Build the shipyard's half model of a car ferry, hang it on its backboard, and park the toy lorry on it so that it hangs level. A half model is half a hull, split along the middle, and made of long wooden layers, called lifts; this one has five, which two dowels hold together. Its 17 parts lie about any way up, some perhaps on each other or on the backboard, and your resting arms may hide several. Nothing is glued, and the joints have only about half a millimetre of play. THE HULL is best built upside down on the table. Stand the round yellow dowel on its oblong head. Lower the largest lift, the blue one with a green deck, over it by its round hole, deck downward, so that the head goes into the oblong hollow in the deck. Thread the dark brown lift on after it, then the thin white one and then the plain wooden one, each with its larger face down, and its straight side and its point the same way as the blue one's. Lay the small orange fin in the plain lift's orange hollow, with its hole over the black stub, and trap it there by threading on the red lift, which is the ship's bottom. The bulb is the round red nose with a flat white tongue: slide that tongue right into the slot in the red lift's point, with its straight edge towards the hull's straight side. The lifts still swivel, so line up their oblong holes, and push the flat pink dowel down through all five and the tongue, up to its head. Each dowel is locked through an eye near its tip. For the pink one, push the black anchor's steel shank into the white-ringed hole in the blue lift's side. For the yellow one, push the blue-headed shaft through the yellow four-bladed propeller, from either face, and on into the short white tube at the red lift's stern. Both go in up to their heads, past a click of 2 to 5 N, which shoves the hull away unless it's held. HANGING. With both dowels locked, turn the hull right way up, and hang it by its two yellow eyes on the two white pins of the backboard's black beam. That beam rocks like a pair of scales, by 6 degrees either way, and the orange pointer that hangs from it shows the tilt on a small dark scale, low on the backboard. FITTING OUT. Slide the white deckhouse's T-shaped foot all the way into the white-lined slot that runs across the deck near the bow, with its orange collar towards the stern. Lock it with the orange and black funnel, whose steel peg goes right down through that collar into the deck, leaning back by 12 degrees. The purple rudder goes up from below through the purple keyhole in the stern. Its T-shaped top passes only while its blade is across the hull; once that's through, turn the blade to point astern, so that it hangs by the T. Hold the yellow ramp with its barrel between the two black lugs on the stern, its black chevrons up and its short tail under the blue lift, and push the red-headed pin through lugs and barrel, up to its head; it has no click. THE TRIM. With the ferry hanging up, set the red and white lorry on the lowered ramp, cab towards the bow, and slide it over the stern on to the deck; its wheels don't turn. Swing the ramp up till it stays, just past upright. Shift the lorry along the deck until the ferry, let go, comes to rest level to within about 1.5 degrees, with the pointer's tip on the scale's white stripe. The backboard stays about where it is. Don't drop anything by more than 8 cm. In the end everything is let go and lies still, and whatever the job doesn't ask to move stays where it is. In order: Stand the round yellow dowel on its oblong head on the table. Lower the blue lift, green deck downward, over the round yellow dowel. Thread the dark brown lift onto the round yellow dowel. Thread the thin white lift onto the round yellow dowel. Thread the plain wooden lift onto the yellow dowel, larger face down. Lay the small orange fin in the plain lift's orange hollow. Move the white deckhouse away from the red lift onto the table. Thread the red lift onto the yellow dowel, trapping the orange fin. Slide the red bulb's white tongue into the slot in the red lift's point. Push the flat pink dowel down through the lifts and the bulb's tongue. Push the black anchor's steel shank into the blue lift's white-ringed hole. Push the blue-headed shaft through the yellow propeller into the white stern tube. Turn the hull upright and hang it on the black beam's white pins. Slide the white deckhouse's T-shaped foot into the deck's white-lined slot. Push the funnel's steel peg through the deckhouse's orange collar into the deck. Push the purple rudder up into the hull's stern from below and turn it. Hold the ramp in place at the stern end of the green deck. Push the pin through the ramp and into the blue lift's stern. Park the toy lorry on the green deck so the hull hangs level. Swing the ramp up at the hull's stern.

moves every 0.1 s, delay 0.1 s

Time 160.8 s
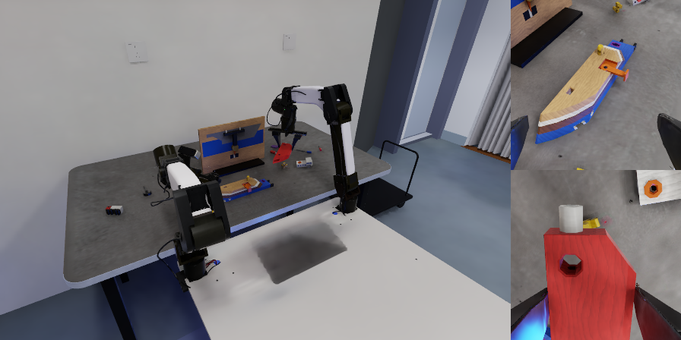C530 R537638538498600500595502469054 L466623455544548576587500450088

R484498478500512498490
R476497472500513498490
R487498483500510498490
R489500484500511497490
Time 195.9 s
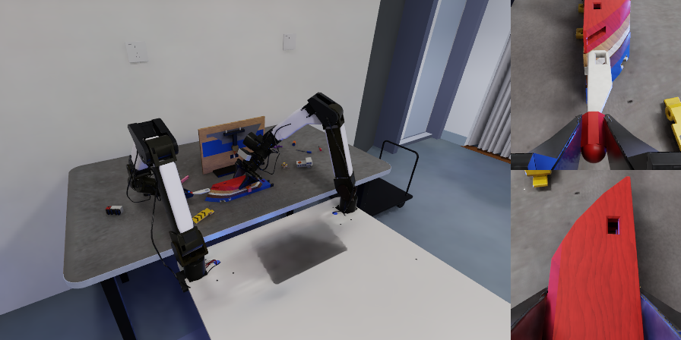C530 R484655491439570463448500585054 L444652472573551545551502414015

hold
L503500502
L506499504500500499490
L506499504
L504500503
L503499503
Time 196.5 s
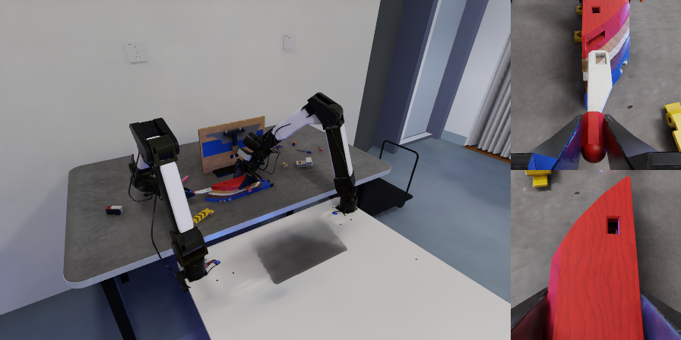C530 R484655491439571463448500585054 L446652473574551544551502414015

L503499503
L503499503
L503499503
L503499503
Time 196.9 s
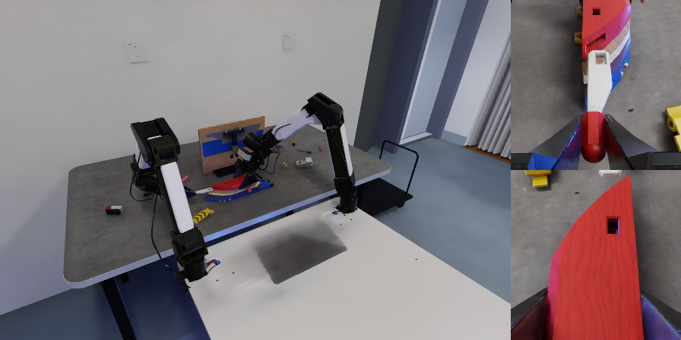C530 R484655491439571463448500585054 L447652474574551544551501414015

L504499503
L504499503
L504499504
L504499504
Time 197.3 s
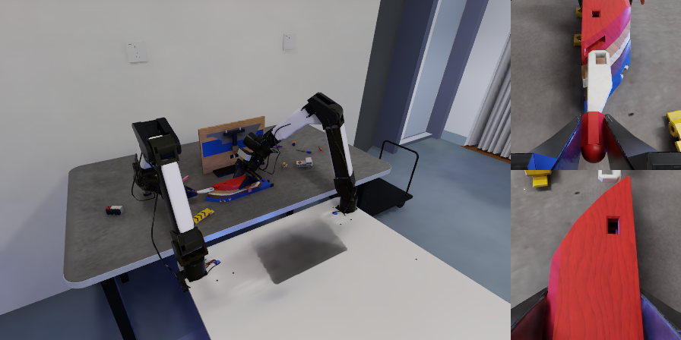C530 R484655491439571463448500585054 L448652474574552544551501414015

L505498504
L505498504
L505499504
L504499504
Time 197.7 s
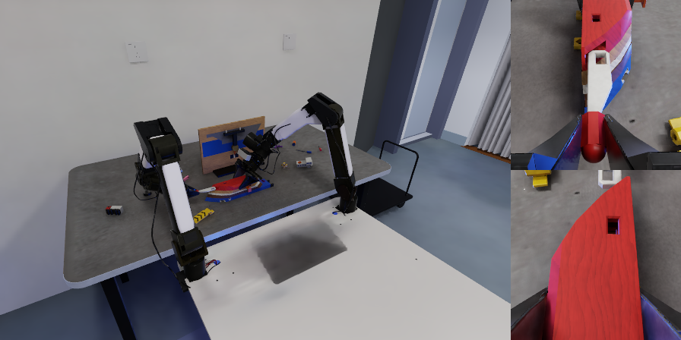C530 R484655491439571463448500585054 L450652475574551544551501414015

L504499504
L505498504
L505498504
L504499504
